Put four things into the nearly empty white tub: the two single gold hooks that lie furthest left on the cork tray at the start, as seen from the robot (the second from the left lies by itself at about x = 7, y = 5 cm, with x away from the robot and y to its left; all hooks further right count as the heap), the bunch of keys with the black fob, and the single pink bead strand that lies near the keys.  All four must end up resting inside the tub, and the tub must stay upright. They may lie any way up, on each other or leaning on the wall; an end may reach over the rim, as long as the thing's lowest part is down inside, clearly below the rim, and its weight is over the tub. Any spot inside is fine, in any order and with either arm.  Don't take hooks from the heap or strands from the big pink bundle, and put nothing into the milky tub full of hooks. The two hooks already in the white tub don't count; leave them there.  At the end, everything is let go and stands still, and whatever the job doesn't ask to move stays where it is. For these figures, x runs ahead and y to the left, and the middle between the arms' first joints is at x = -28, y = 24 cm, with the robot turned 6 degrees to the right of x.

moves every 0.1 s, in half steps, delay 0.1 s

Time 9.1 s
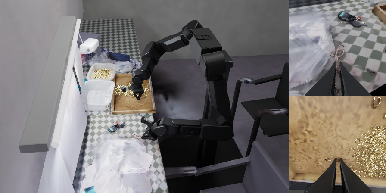C534 R487798683504600501478500597010e510732749 L496798588433571521527498596009e604771566

R438424499497496508492e459418501 L433380556495516509492
R437442506501496508492 L440414562495514504492
R444456507502500504492 L447442568497514497492
R460474509 L466460546498510501492
R456474504500500504492e480454496 L462464537498508501492
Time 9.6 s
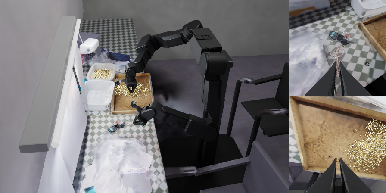C534 R477786682501600500475500597010e503719748 L483781600438575524537500593009e584773567

R447470499e476446491 L461474539494508492492
R427460504501498508492 L443462558495510494492
R447470499 L457460541499508503492e431486498
R455476498 L465472535497508499492e439480490
R449470494499498503492e482460484 L466482537493510490492
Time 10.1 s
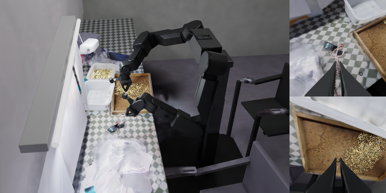C534 R468783682500600500473500596010e500713746 L473777610443579525541501591009e567773571

R434462494e478450479 L445466549494510492492
R444462501501500506492 L459464540500508500492e433474497
R451472502 L467472543499508498492e436468494
R448474501499498503492 L465482535493510490492
R439470501 L447470543493510490492
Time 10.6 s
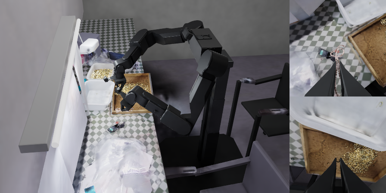C534 R459780681501600500471501596010e496707742 L465775620455586524548501588009e550766572

R451466502e485458485 L460468538499508498492
R451470509e488456488 L466478546502508499492e445462500
R445474518501496506492 L463488545501506497492e442456497
R436474520499498507492 L446482542496508500492
R453474517501502506492 L461478526
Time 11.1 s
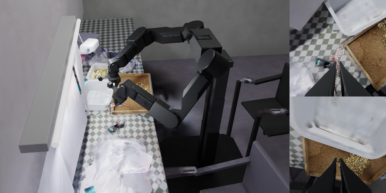C534 R449778683501600499468501595010e494703739 L455772630461589523553501585009e534758576

R455476522501502506492 L467488543503504503492
R454478525499498507492 L463494554505504506492e459468516
R446480537499500507492 L449490562506504508492e449458523
R457478530499502507492 L465482535502504505492
R456480533499504507492e497472503 L468490536504502505492
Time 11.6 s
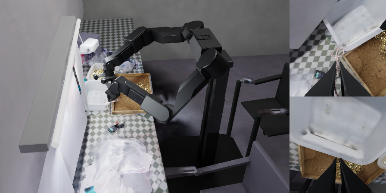C534 R442779687499600499466501594010e494702738 L444772641459588526554501584009e524751581

R455482536497500508492e499474503 L459494547505504506492
R448482550500502509492 L450492560505504506492
R461482535499502507492 L464484542502504505492
R465496535501504506492 L466490537502502505492e468466521
R466510533 L457496541505502506492e466460526
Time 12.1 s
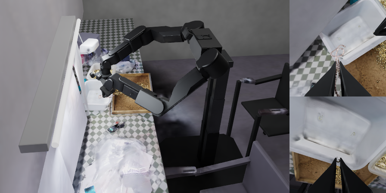C534 R434780693496600497464501593010e493701738 L435772651457586529556500583009e517745590

R464520536500502504492 L449496551502504505492
R476514526 L467486543504504505492
R486524513 L477512537
R486530504 L473538527
R489538505 L471552524502500499492
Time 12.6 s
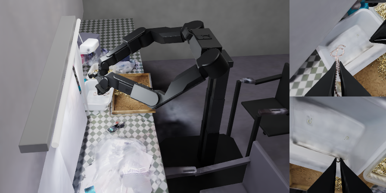C534 R430786698494600496465501594010e493703737 L426775660454583531557500582009e511738597

R492522508 L483524521
R489512509 L491518509
R485506505 L492518501
R489510500 L495522504
R494510501 L497516508e492486506
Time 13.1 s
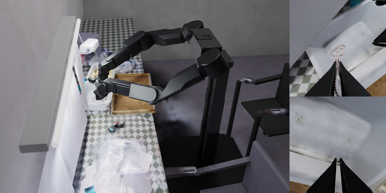C534 R429794699494600496466501594010e493708733 L423786662455584531557500582009e509736603

R490504502 L498510510e492486506
R489500505 L495502504
R488498503e503506501 L492498501
R492500501 L494498507
R491498495 L494498511
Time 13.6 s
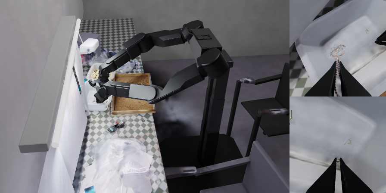C534 R430799700494600499465499594010e493711732 L424792662456584531557500582009e508735604

R487492495498500505492 L495496513
R484486494498500505492 L495492509
R488484497 L495490504
R489484496 L495488504
R488484497 L495488504
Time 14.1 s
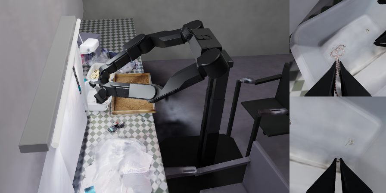C534 R430800700494600498465499594010e493712731 L423793663455584531557500582009e508734606

R488484497 L495488504
R488484497 L495488504
R489484496 L495488504
R492488497 L497490503
R495492498 L497490503
R496492500 L498494501e496492500
R496492500 L498494501
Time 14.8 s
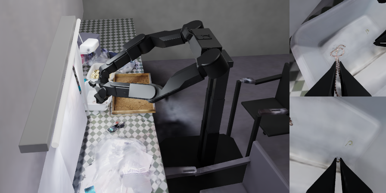C534 R429800700493600498465500594010e493712731 L423793664455584532557500582009e508734606

R496494500 L497494499
R498496501 L497498493
L498500495
hold
hold
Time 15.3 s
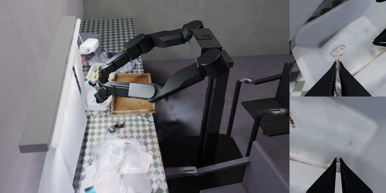C534 R429799699493600498465500594010e493712731 L423792664455583532558500582009e507733605

hold
hold
hold
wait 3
R500500500500500500514 L502500499499500498520
R500500500500500500514 L502500499499500498520
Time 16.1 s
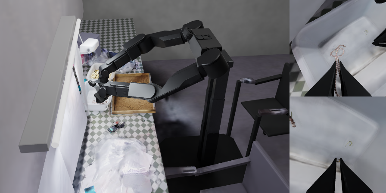C534 R429799699493600497465500594010e493712731 L423792664455583532558500582010e507733605

R500500500500500500512 L500500500500500500517
hold
hold
hold
hold
